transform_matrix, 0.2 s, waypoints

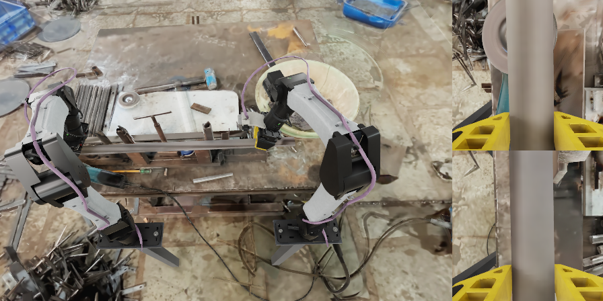R 253 -138 176, -9 40 -91, 100 1 -10, 31. L 249 466 162, -7 36 -93, 100 0 -8, 31. Camera -187 -44 849, 52 1 -85, -2 -100 -3
right matrix: 0.031 0.995 -0.090 0.253 0.916 0.008 0.402 -0.138 0.400 -0.095 -0.911 0.176; gripper: 0.031
left matrix: 0.025 0.997 -0.072 0.249 0.934 0.002 0.356 0.466 0.355 -0.076 -0.932 0.162; gripper: 0.031

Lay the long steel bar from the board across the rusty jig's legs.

right matrix: 0.018 0.999 -0.044 0.253 0.914 0.001 0.406 -0.138 0.405 -0.047 -0.913 0.180; gripper: 0.000
left matrix: 0.025 0.999 -0.036 0.266 0.915 -0.008 0.403 0.474 0.402 -0.043 -0.915 0.165; gripper: 0.000
